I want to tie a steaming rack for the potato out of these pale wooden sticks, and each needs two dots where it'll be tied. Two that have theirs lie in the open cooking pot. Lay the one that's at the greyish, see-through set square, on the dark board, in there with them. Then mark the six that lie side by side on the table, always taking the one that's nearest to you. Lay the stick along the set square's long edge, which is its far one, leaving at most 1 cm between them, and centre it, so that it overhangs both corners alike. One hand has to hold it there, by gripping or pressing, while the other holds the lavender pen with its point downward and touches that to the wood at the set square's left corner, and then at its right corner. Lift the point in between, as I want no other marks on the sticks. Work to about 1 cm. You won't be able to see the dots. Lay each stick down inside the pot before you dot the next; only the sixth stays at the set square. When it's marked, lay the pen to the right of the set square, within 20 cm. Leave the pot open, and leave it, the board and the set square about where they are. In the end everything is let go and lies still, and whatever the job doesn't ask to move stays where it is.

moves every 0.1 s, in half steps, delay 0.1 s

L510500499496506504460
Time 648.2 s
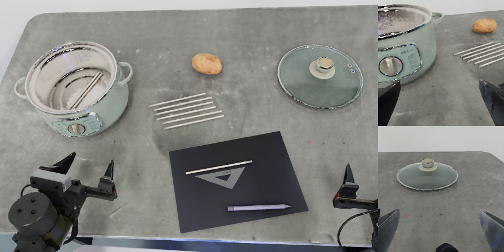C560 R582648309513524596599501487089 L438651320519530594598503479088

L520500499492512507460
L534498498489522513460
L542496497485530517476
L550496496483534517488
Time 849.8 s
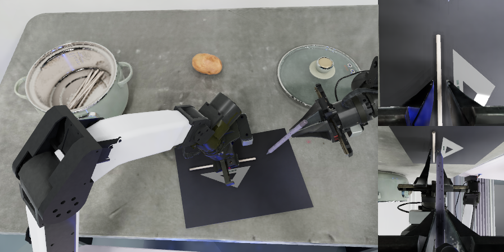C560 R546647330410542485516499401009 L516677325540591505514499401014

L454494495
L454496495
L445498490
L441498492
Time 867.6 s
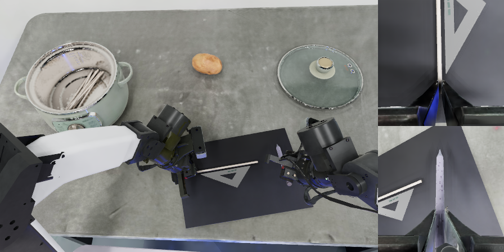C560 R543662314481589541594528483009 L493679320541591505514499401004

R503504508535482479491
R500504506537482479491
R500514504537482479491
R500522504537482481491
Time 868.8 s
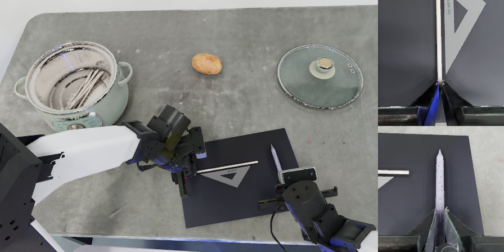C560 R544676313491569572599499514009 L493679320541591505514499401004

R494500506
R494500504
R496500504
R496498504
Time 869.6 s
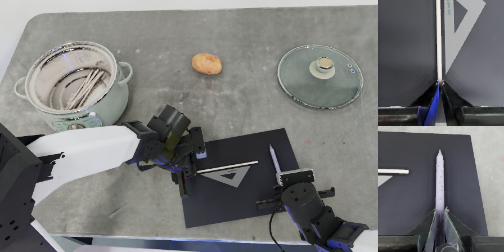C560 R544678313491568573599499514009 L493679320541591505514499401004

R498496500
R498496500
R496498502
R496498502
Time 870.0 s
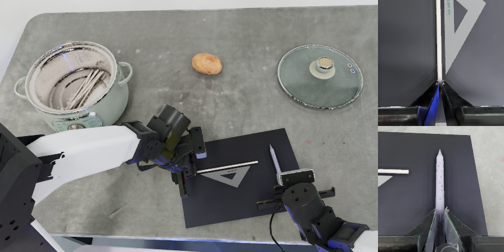C560 R544678313490568573599499514009 L493679320541591505514499401004

R498496502
hold
hold
hold
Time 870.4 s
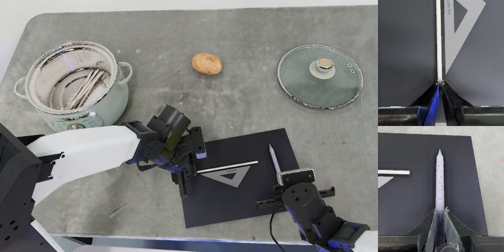C560 R544678313490567573599499515009 L493679320541591505514499401004

hold
R500500500500500500515 L500498500500500500514
R500500500500500500515 L500498500500500500509
R500498500500500500512 L500494500500500500505
L502488502
R500484500 L502476504
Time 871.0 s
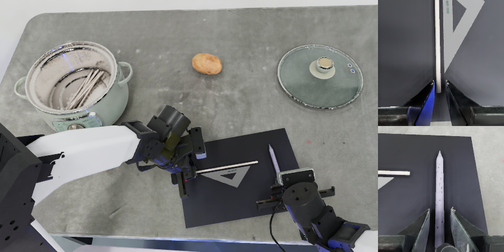C560 R544677313490567573599499515023 L493679319540592504514499401013

R500470500 L502466504
R500458498 L498454502
R504454494 L494446500
R505438490 L480430497
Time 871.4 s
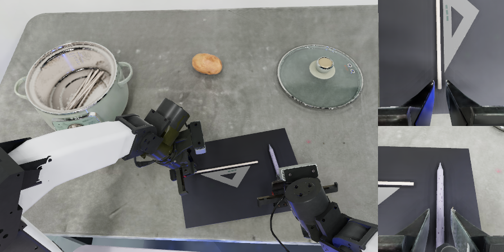C560 R543669314489566574599500515023 L492671320540591505514499401013

R505424486 L466418494
R507432483 L461430493
R511448481 L461450489
R509476487 L475476492
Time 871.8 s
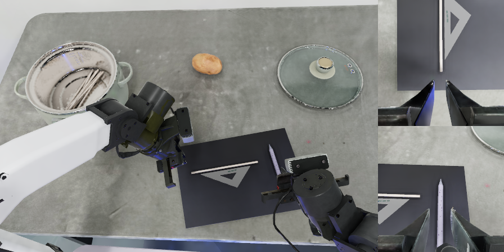C560 R543655312488567574599499516023 L485658319540592506516499401013

R506492494 L494488496
R504500498 L502494500
L502494500
R502496502 L504494502
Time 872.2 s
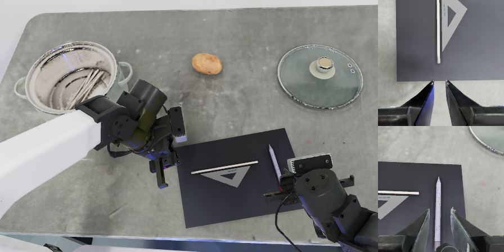C560 R544655311489568573599498516023 L484657318539592505515499401013

R502496502 L504494502
L502496502
hold
hold
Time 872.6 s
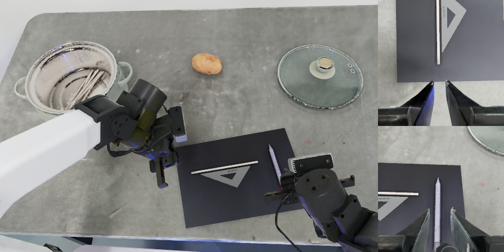C560 R544654311490567573599499515023 L484657319540591505514499401013

hold
hold
hold
hold
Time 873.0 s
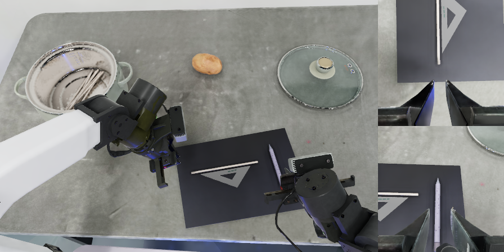C560 R544654311490567573599499515023 L484657319540591505514499401013

hold
hold
hold
hold
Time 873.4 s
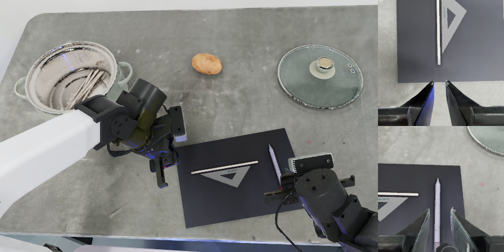C560 R544654311490567573599499515023 L484657319540591505514499401013

hold
hold
hold
hold
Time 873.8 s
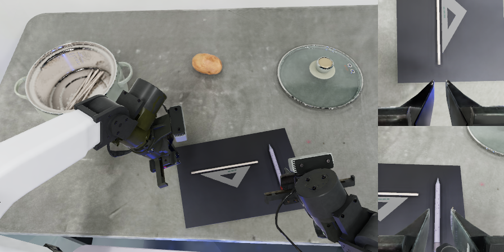C560 R544654311490567573599499515023 L484657319540591505514499401013

done
